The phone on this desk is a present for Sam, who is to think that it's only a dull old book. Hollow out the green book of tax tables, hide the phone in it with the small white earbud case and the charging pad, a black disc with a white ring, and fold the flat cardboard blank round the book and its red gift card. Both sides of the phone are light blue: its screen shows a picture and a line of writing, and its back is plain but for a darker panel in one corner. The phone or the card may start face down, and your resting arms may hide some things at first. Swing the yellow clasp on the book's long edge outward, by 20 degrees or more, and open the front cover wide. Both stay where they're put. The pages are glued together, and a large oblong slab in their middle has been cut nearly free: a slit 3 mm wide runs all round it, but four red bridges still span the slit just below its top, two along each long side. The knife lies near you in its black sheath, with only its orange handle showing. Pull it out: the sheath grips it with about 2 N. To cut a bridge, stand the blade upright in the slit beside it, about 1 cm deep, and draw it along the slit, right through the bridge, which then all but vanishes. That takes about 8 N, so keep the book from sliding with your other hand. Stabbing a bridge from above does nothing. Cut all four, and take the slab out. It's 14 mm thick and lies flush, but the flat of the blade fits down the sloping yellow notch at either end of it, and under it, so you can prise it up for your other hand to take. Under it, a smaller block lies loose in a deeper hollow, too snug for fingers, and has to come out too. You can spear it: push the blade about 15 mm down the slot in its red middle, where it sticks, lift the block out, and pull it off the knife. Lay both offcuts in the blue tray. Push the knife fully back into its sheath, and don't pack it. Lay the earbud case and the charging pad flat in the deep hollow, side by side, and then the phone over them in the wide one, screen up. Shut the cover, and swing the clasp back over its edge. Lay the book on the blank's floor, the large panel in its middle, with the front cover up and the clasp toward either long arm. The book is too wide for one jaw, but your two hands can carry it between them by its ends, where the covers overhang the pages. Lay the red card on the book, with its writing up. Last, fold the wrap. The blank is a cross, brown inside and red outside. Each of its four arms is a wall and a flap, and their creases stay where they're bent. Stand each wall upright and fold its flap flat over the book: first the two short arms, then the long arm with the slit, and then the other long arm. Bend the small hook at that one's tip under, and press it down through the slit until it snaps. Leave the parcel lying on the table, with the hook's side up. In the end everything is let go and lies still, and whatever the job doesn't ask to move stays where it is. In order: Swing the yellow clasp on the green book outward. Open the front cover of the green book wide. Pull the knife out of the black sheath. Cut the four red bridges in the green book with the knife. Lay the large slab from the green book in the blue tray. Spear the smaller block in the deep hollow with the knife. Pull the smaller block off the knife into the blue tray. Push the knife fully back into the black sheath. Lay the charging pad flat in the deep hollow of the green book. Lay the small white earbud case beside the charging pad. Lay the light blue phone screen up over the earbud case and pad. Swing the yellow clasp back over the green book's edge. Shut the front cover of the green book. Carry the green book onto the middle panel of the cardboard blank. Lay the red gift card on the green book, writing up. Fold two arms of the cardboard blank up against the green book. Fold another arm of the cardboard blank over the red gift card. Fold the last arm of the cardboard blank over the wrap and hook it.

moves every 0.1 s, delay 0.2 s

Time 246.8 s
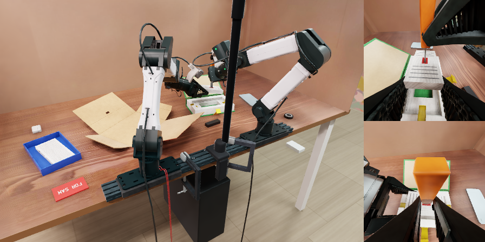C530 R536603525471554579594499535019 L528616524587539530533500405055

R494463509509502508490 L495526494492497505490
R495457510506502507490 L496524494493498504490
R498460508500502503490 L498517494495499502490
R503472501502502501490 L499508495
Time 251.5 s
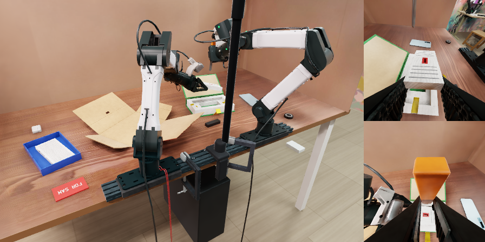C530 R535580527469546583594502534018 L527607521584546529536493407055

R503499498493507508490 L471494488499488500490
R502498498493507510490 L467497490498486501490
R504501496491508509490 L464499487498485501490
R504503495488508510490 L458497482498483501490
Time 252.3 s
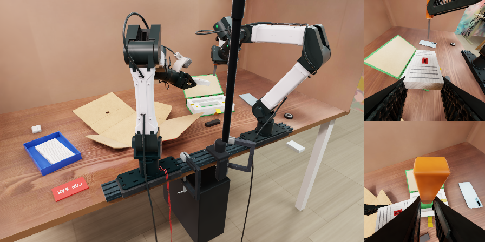C530 R540584523477563574597513519019 L509600508574546549557495418055

R500501497492507509490 L468497490499487501490
R500501496491507510490 L468497489499487501490
R501503496490507509490 L465501485498485500490
R503504495488508510490 L458501480497483500490
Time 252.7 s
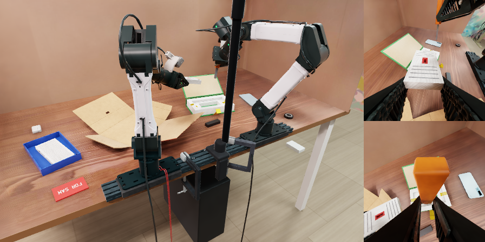C530 R541586521479569569598519511019 L501596503568545558566496425055

R500502496491506509490 L468500487498486500490
R499502496491506509490 L468500487498487500490
R500503495490507509490 L465502484497486500490
R502506494488508509490 L458501479497483500490
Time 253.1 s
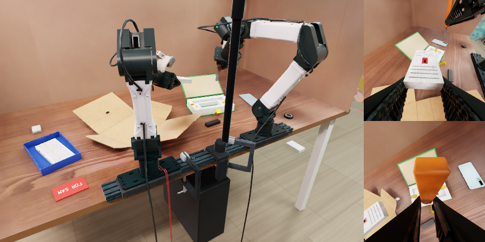C530 R543588520480575563597524502019 L491594497560545566575497434055

R500503495491506508490 L469500487499487501490
R499502495491506508490 L469501486498487500490
R500503495490507508490 L466505483497486500490
R502505494488509508490 L459505479497483500490
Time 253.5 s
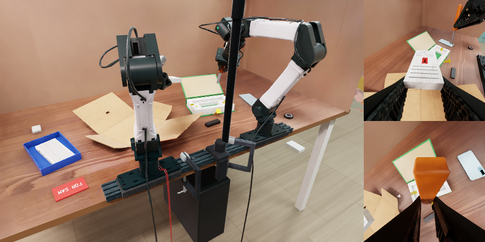C530 R545591518481581555596528493018 L482592491550546574583497445055

R499503496491507507490 L470503486498487500490
R499503496491506508490 L470504486498488500490
R500504495490507508490 L466506482497486500490
R502506493487508508490 L459506478497484500490
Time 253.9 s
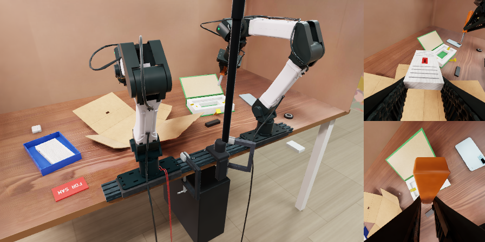C530 R546593516481586548594530483019 L472591485539546580590497457055

R499503495491506507490 L471504485499489500490
R499502495491506508490 L472505485499490501490
R500503494490507508490 L470508481498489500490
R502506493488508508490 L463507477499486500490
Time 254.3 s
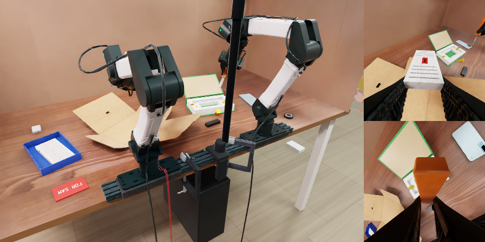C530 R548595515481590539591531473018 L461590479527547584596496471055

R498503495491506507490 L474505485500491500490
R498503495491506507490 L475506484499492500490
R500504494489507508490 L471508481499490499490
R502506493487508508490 L463506477499487500490
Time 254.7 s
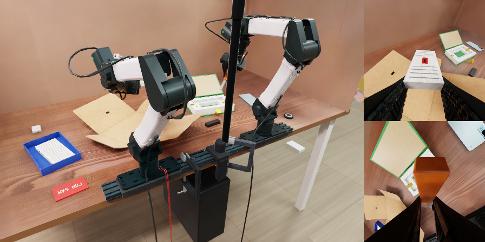C530 R550597513480593530588531464019 L452590472515548587599496485055

R499503495491506507490 L476505485500492500490
R497503495491505507490 L476506485500492500490
R499504494489506508490 L472507482500491500490
R501507493487508508490 L464509476499487500490
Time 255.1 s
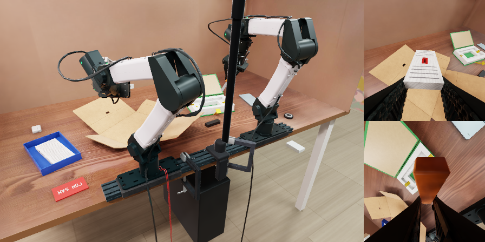C530 R552599511478595522584530454018 L442591466503548588600497498055

R498504495491506507490 L476508483499492500490
R498504494491506507490 L476509484499492499490
R500506492489507507490 L471511482500491499490
R502509491486508507490 L463513477499488498490
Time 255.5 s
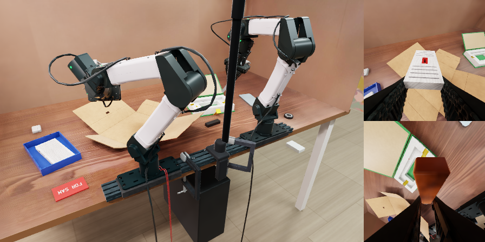C530 R553601510475596514579529446019 L433591460491548587599499511055

R500507492489506506490 L474512484499492498490
R500508492489506506490 L474511484500492499490
R500508491488506507490 L469509482500490500490
R502511489485507507490 L462512477500487499490
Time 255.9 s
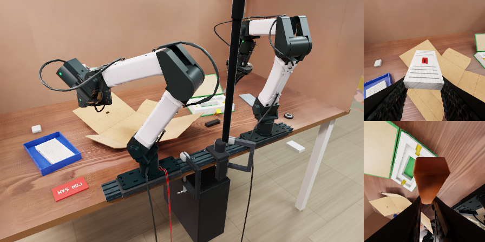C530 R555602509471596505574526438019 L423593453480548585597499523055

R500509490488505506490 L473512483500491498490
R500510490489505506490 L472512482500490498490
R501511489487506507490 L468512480500488498490
R502514487485507507490 L462514475500486497490
